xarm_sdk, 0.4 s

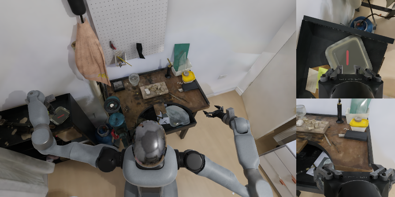R 427 -443 122, 74 34 -58, 42 -91 2, 102. L 412 780 49, 17 12 -98, -79 -58 -21, 32. Camera -193 -7 1211, 54 2 -84, 2 -100 -1
right.set_servo_cartesian([427.0, -443.4, 122.2, 178.3, -54.5, 26.4])
right.set_gripper_position(850)
left.set_servo_cartesian([411.5, 780.5, 49.0, -168.1, -0.3, -53.8])
left.set_gripper_position(264)

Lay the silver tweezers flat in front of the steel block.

right.set_servo_cartesian([463.0, -414.7, 104.4, 178.9, -50.7, 31.6])
right.set_gripper_position(705)
left.set_servo_cartesian([411.5, 780.5, 48.9, -168.1, -0.3, -53.8])
left.set_gripper_position(274)
